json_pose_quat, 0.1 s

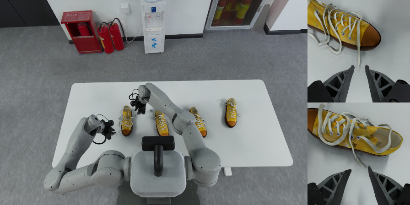R 462 148 67, -12 34 -93, 94 33 0, 38. L 310 300 74, 16 -33 -93, -89 -45 0, 26. Camera -129 1 1268, 49 2 -87, -1 -100 -2
{"right": {"position": [0.462, 0.148, 0.067], "rotation": [0.151, -0.567, -0.802, -0.108], "gripper": 0.038}, "left": {"position": [0.310, 0.300, 0.074], "rotation": [0.100, 0.838, -0.513, 0.159], "gripper": 0.026}}

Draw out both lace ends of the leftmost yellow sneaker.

{"right": {"position": [0.456, 0.158, 0.041], "rotation": [0.152, -0.568, -0.802, -0.105], "gripper": 0.037}, "left": {"position": [0.315, 0.289, 0.046], "rotation": [0.101, 0.837, -0.513, 0.160]}}
